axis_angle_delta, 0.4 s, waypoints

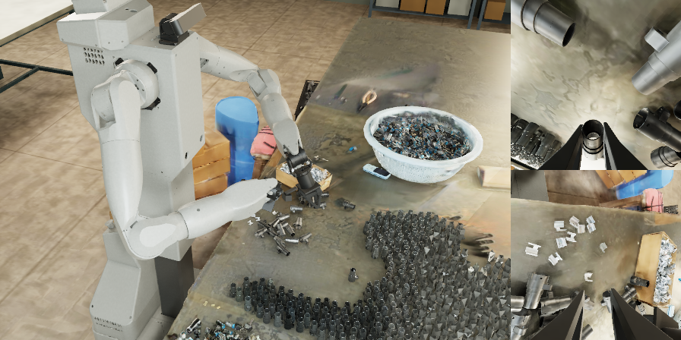R 393 35 112, -29 63 -72, 10 77 63, 26. L 553 149 45, 41 -2 -91, -58 77 -27, 19. Camera 899 -1446 1310, -29 77 -56, 94 35 0

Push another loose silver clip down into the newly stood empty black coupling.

right position: -5.6 3.8 0.7; rotation: -0.59 -0.55 0.59 27.8; gripper: 2.6
left position: 0.0 0.0 0.0; gripper: 1.6
